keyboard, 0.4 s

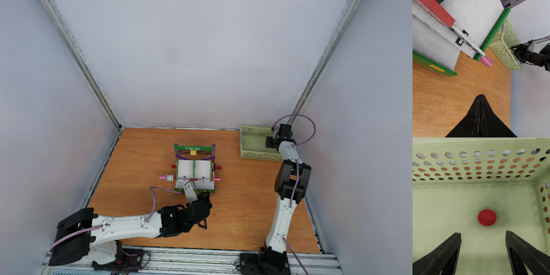R 403 839 647, 6 78 63, 99 2 -13, 49. L 9 729 280, 44 49 75, 62 -77 13, 0. Camera 895, 0 77 63, 100 0 0

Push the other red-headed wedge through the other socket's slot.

R> f1 s1 L> a47 f73 s4 i12 j17
